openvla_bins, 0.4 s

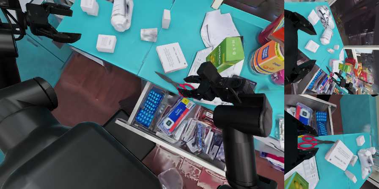R 193 -43 639, -45 -14 88, 56 -82 16, 50. L -242 -271 535, 75 -20 64, 39 90 -18, 103. Camera 668, 0 -19 -98

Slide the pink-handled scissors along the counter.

127 128 129 128 129 128 128 128 128 128 128 128 128 255
